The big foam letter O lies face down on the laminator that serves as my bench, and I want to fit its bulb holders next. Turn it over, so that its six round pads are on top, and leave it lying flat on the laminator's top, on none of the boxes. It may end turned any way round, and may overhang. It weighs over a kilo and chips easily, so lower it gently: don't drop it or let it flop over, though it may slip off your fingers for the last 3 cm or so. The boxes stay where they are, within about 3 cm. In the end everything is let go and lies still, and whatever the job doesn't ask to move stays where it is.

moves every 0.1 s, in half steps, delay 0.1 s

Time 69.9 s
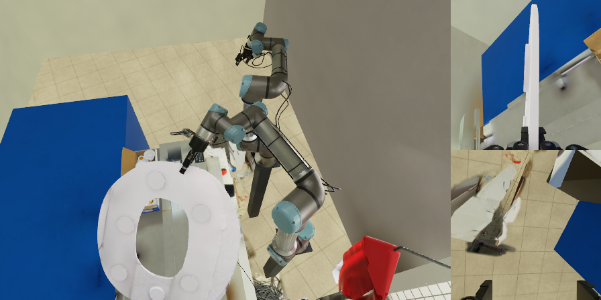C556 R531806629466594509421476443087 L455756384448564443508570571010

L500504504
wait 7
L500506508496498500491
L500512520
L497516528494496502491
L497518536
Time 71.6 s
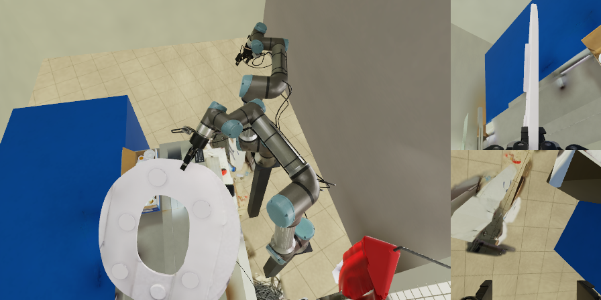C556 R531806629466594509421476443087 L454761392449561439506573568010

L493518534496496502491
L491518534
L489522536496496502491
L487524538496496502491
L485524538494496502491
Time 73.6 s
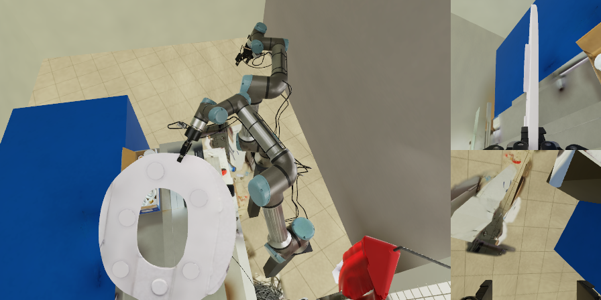C556 R531806629466594509421476443087 L446777411454552428499580559010

L482528524494496500491
L479532526494496500491
L479534526494496498491
L479534526494496498491
L479534526494498498491
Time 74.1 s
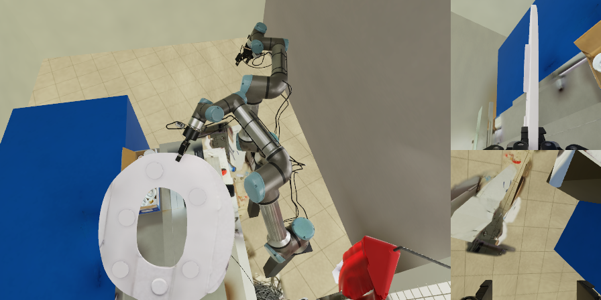C556 R531806629466594509421476443087 L443782415455550426498582557010

L479534526494498498491
L482528520
L482530520494498498491
L482530520
L482534520494498498491
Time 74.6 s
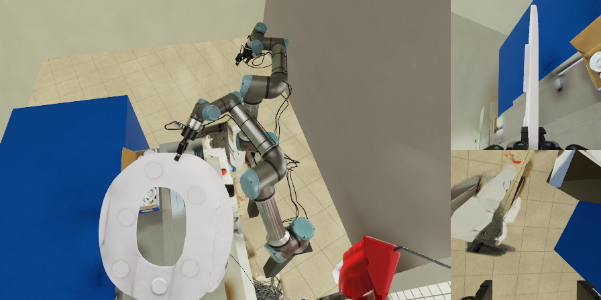C556 R531806629466594509421476443087 L440787419456548424499584554010

L482536520494498498491
L482536520494498498491
L482538522494498496491
L482538522494498496491
L482538522494498496491
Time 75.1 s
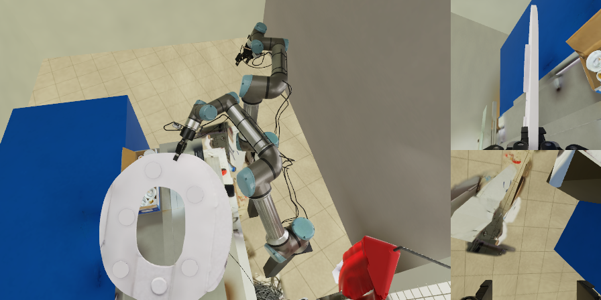C556 R531806629466594509421476443087 L437792422457546422500586551010

L484532516494498496491
L484532514494498496491
L484534512494498496491
L484538510494498496491
L482540510494498496491
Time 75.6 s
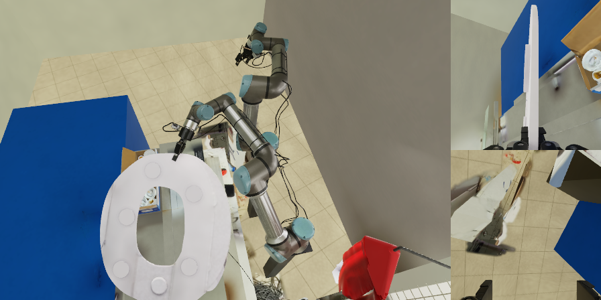C556 R531806629466594509421476443087 L435797425459544420502588548010

L482542510494498496491
L482542510492498496491
L480544510492498496491
L480544510492500496491
L484534506494500498491
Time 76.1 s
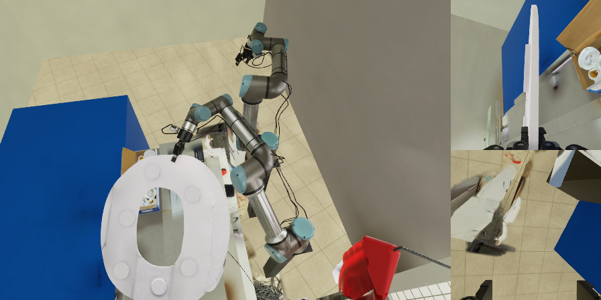C556 R531806629466594509421476443087 L433804427460542419503589545010

L482526494496498498491
L480518482
L477514470498496500491
L473512463498494502491
L473514459498494502491
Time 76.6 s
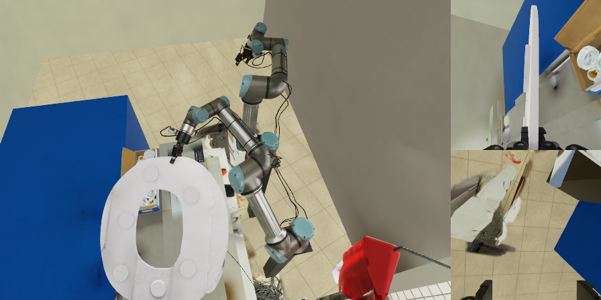C556 R531806629466594509421476443087 L430807426461541417503590543010

L471514457498494502491
L471512457498494502491
L473512459498494502491
L477508458
L481506456
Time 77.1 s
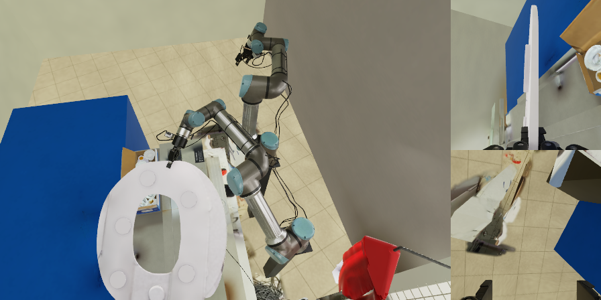C556 R531806629466594509421476443087 L426809420463539416501591542010

L483504454500496502491
L485500450
L487496448502496504491
L487496448
L487496448500496504491
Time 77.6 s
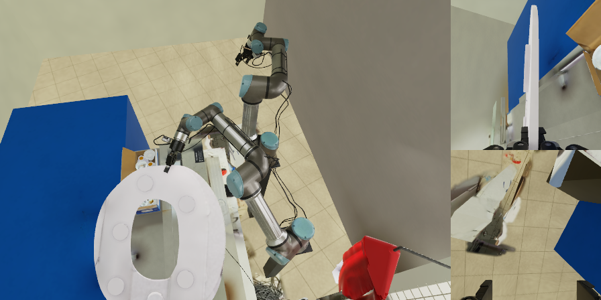C556 R531806629466594509421476443087 L423810413464539415500591542010

L489496452
L503496458
L515496462500500502491
L527496467500504500491
L535496469
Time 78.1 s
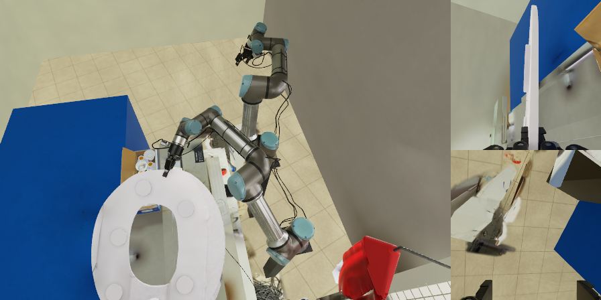C556 R531806629466594509421476443087 L423810407464538415498591541010

L539498471502506500491
L543498473502508500491
L543498473502508500491
L543498473500508500491
L534498479500506500491
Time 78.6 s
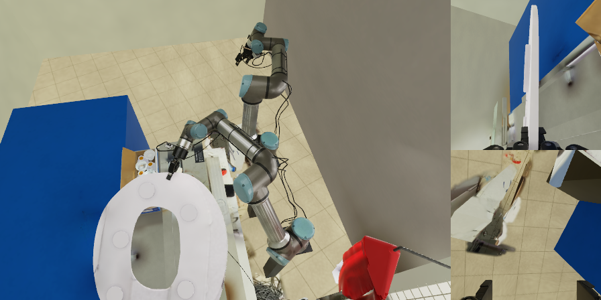C556 R531806629466594509421476443087 L429810403461538416500591542010

L536498479500506500491
L536498481500506500491
L540498479500508500491
L542498479500508500491
L544498479500508500491
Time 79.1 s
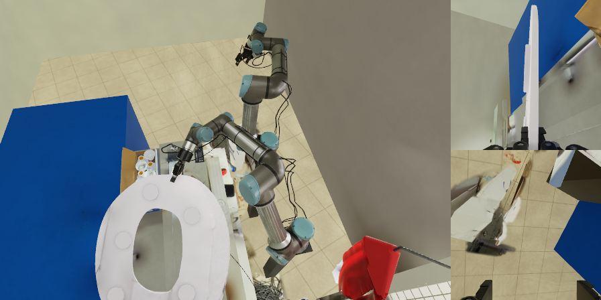C556 R531806629466594509421476443087 L435810400458538418502591541010

L544498479500508500491
L544498479500508500491
L544500479502508498491
L536500483502506498491
L536498481502506498491
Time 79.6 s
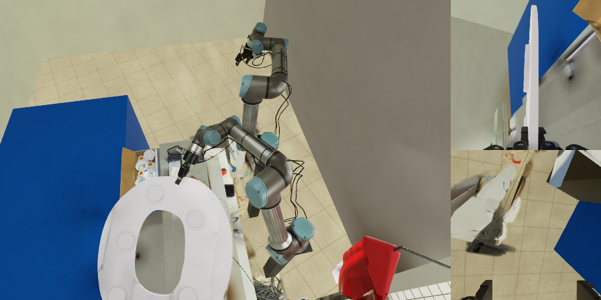C556 R531806629466594509421476443087 L441810397454538420504591541010

L536498479500508500491
L540498477500508500491
L542498475500508500491
L542498475500508500491
L542498475502508500491
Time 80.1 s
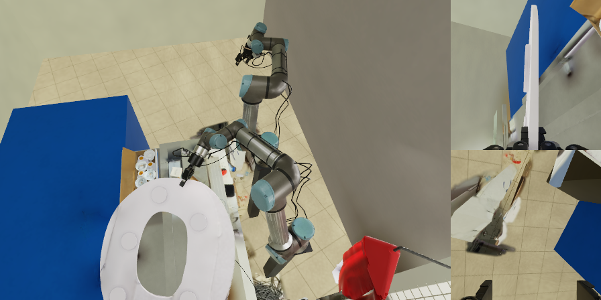C556 R531806629466594509421476443087 L447810394452538421506591541010

L542498475502508500491
L542496475502508498491
L534496479500506500491
L534496477500506500491
L534498475500506500491
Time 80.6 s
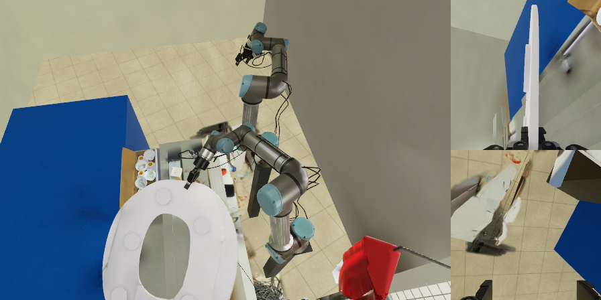C556 R531806629466594509421476443087 L453810390449539423508591541010

L535498473500508500491
L537498471502508500491
L537496469502508498491
L539496469502508498491
L539496469500508500491
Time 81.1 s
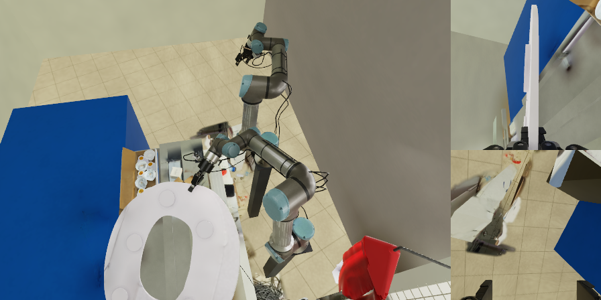C556 R531806629466594509421476443087 L458810386446539426510591541010

L539496469500508500491
L532498475500506500491
L530502475500506500491
L530506475500506502491
L532512475500506502491
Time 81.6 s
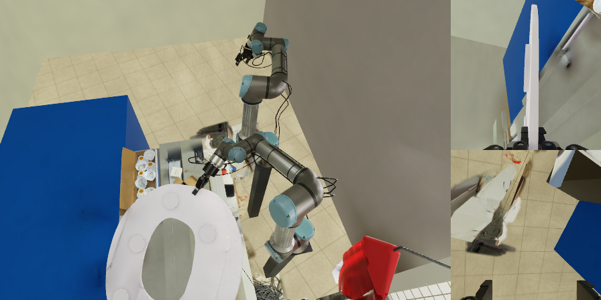C556 R531806629466594509421476443087 L464810382443539428512591540010

L535514473500506502491
L535516473498506504491
L535516471498506504491
L537516471498506504491
L535516471498506504491
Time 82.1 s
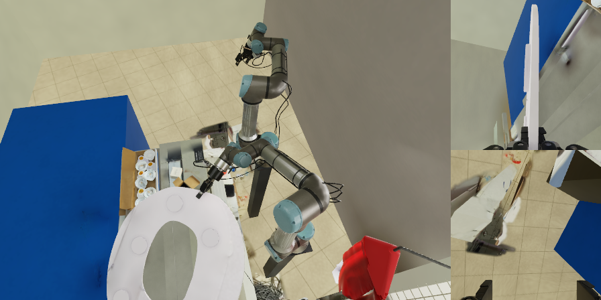C556 R531806629466594509421476443087 L469813378440537429512592539010

L534522479498506504491
L530528485496506504491
L530532491496506504491
L528536495496504504491
L528536497496504504491
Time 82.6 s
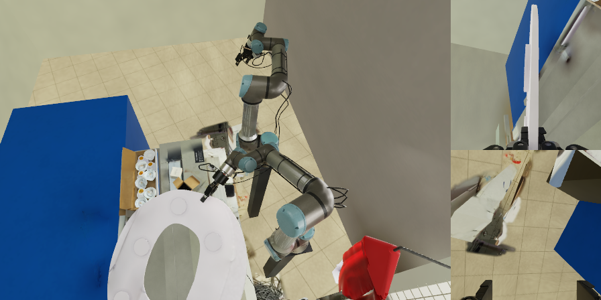C556 R531806629466594509421476443087 L474817375437535430511592536010

L528538497496504504491
L528538497494504504491
L528540497494504504491
L522532498496502502491
L522532500496502502491
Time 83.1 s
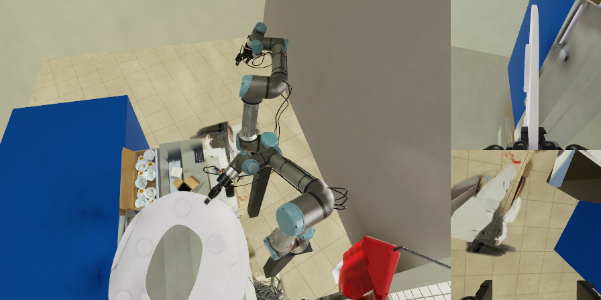C556 R531806629466594509421476443087 L478822375435532431510594534010

L522534500494502502491
L522538502494504502491
L524540502494504502491
L524542502494504502491
L524542502494504502490
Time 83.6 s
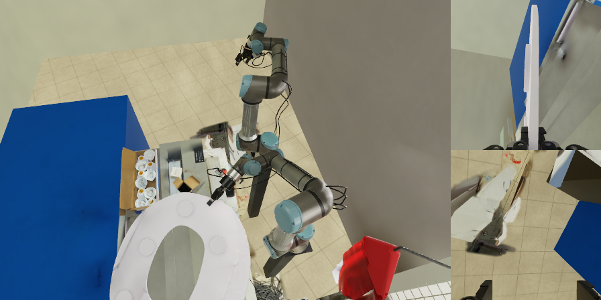C556 R531806629466594509421476443087 L481828375434529431510595531010

L526542503494504502491
L526542503494502504491
L522536502494502502491
L520536502494502502491
L520536500494502502491
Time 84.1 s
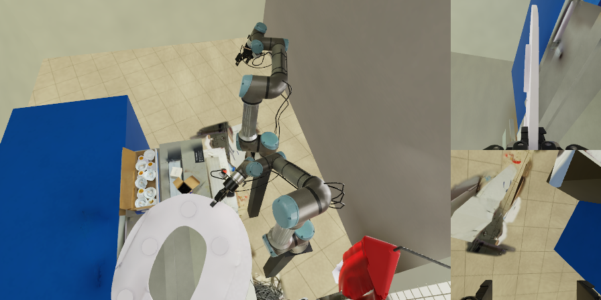C556 R531806629466594509421476443087 L484834376432526431509596527010

L522540500494502502491
L524542500494502502491
L524542500494502502491
L524544500494502502491
L524544500494502502491
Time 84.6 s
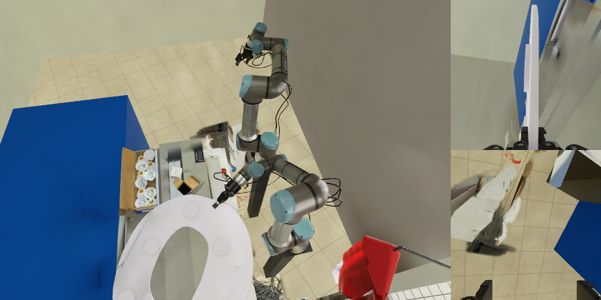C556 R531806629466594509421476443087 L488840376431523432508597524010

L524544500494504502491
L520536500494502502490
L520536500494502502491
L520536500494502502491
L522538500494502502491
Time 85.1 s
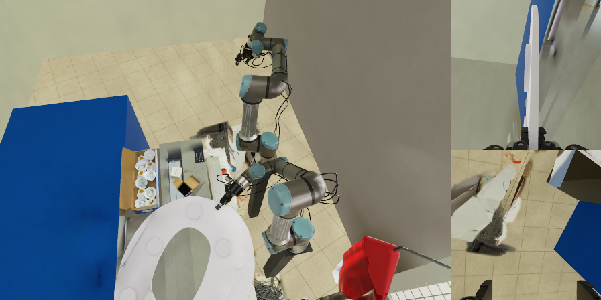C556 R531806629466594509421476443087 L491845377429520432508598521010

L522542500494502502490
L524544498494502502490
L524544498494504502490
L524544498494504502490
L524544498494504502490
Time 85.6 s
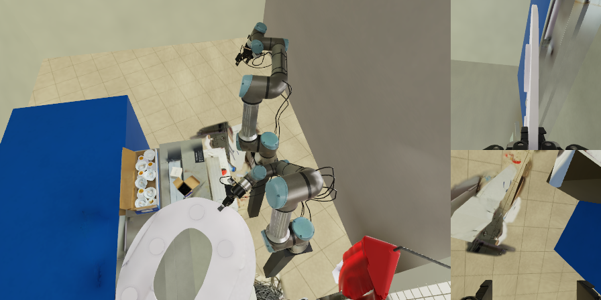C556 R531806629466594509421476443087 L494852377428517433507598517010

L518536498494502502490
L518536498
L518538498494502502490
L520540498494502502490
L520544496494502504491
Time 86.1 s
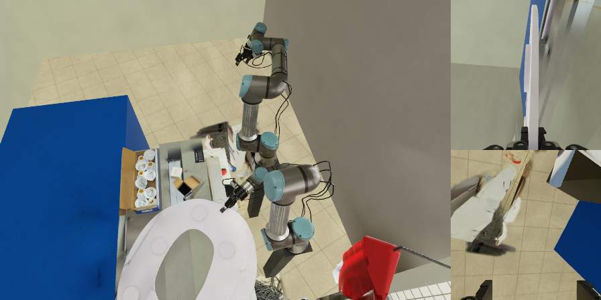C556 R531806629466594509421476443087 L497858377427514433506599514010

L522544496494502504490
L522544496494502504490
L522544496494502502490
L522544496494502502490
L518538496
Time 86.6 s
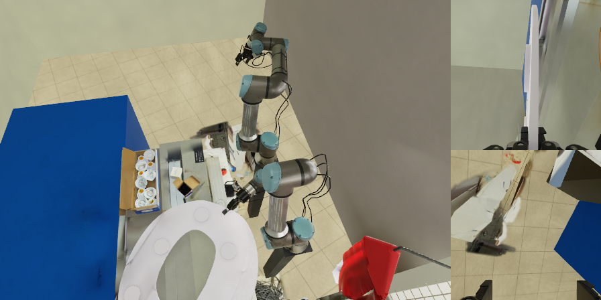C556 R531806629466594509421476443087 L500864377426511434505599511010

L518538494494502502490
L516538494494502502490
L518540494494502502490
L518542494494502502490
L518544494494502504490
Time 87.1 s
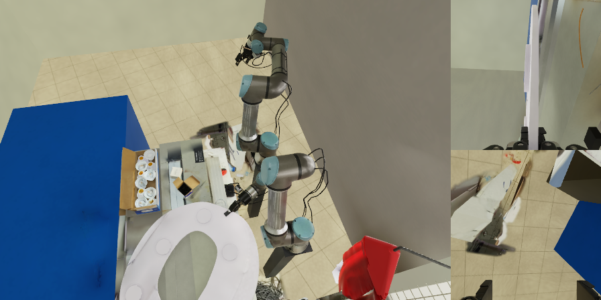C556 R531806629466594509421476443087 L502870376425508435504600508010

L518542494494502504491
L518540494494502504491
L516538494494502502491
L516534494
L512526494
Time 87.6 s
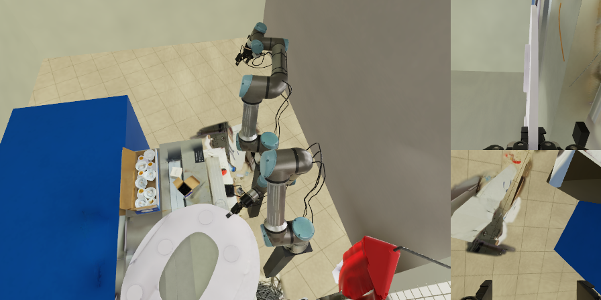C556 R531806629466594509421476443087 L505876376424505436502600505010

L510524494496500502491
L508522494
L508522494
L508520494
L508520496498500502491
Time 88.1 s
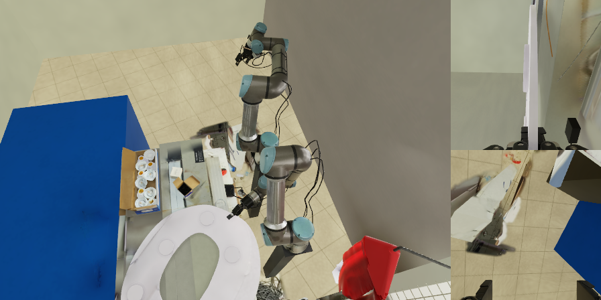C556 R531806629466594509421476443087 L506879375423503436502600503010

L508518496
L508516496
L506516496498500502491
L506514496
L506512496
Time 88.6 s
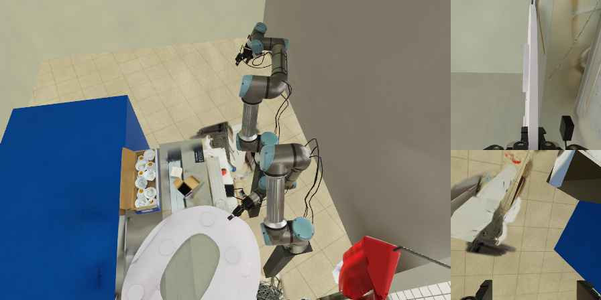C556 R531806629466594509421476443087 L507882375423502436501600502010

L504512496498500500491
L504510498
L504510498
L504508498
L504508498498500500491
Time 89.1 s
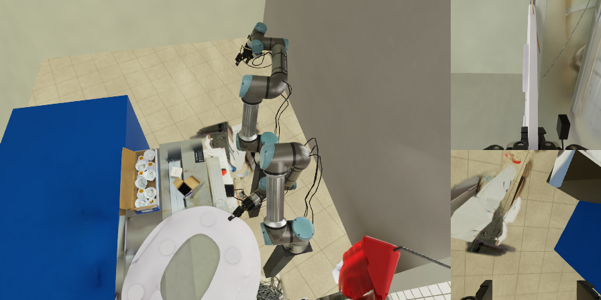C556 R531806629466594509421476443087 L508884375423502437501600502010

L504508498
L504508498
L504508496
L504508496
L504508496498500502491
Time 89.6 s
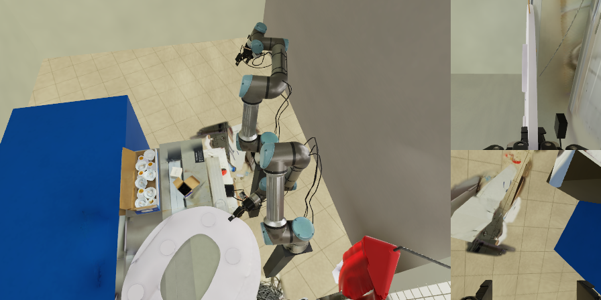C556 R531806629466594509421476443087 L508885374423501437501600501010

L504508496
L504508498
L504506498
L502504500
hold
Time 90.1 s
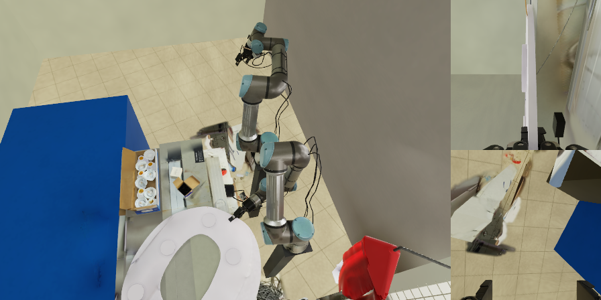C556 R531806629466594509421476443087 L508886374422500437500600500010

hold
hold
hold
L502500500500500500531
L500500498500500500531
L500500498500500500531
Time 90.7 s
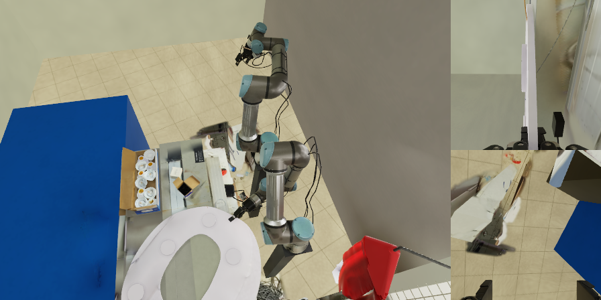C556 R531806629466594509421476443087 L509886374423500437500600500010

L500500498500500500531
L500500498500500500517
hold
hold
hold
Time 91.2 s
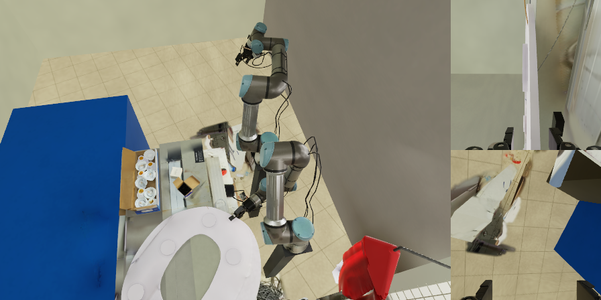C556 R531806629466594509421476443087 L509886374423500437500600500040

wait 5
L510500510
L518500516
L528500525
L533500531
L535500533
L537500533
L537500533
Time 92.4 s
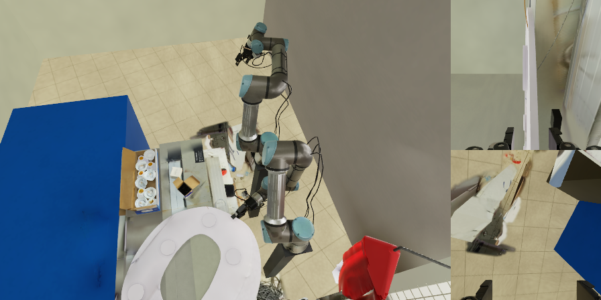C556 R531806629466594509421476443087 L513886378423500437500600500040

L535500531
L535498531500500500516
L535494531500500500516
L535492531500500500516
L537490533500500500515
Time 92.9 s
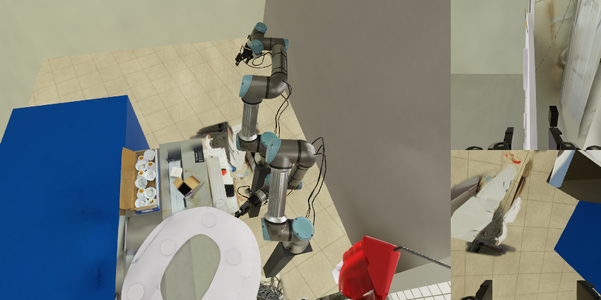C556 R531806629466594509421476443087 L518885382423500437500600500054

L537488533
L537488533
L535488533
L528492525
L520482518500500500514
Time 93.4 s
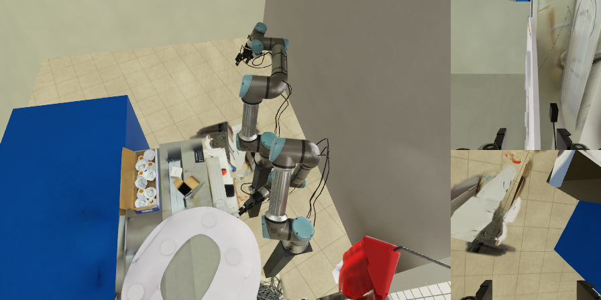C556 R531806629466594509421476443087 L524884386423500437500600500056

L516474514500500500514
L512464512500500500514
L510458510502500500514
L510454510
L510452510
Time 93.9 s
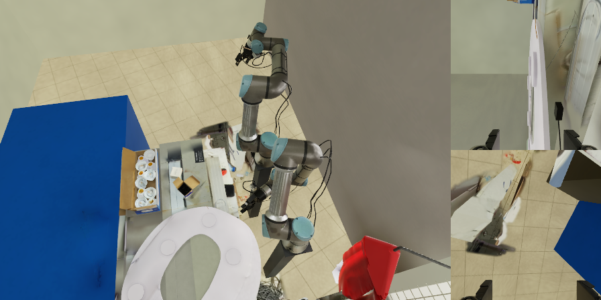C556 R531806629466594509421476443087 L526879388423500437500600500070

L510452508
L508456508
L506468506
L504480504
L502488504
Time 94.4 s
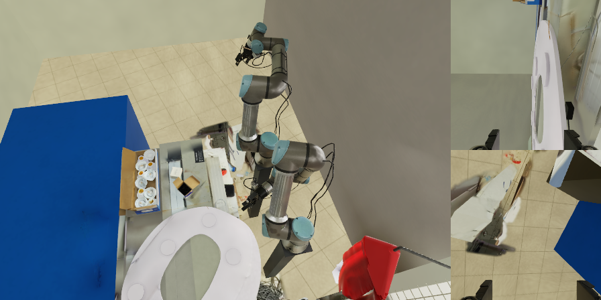C556 R531806629466594509421476443087 L527873389423500437500600500070

L502494502
hold
hold
hold
hold
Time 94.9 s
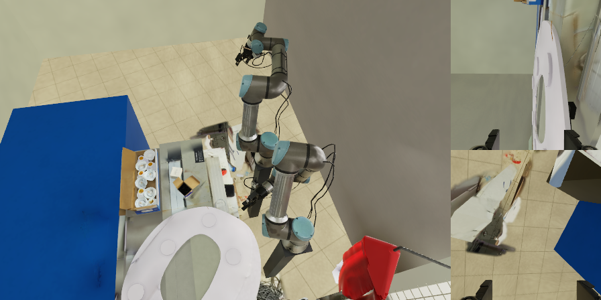C556 R531806629466594509421476443087 L527872389423500437500600500070

hold
hold
hold
hold
hold
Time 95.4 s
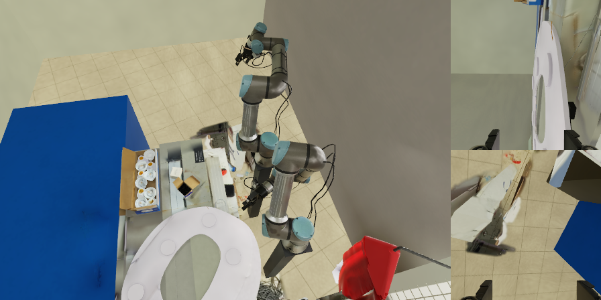C556 R531806629466594509421476443087 L527872389423500437500600500070

hold
hold
hold
hold
hold
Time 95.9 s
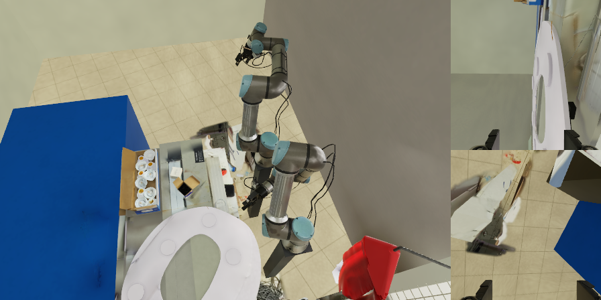C556 R531806629466594509421476443087 L527872389423500437500600500070

done
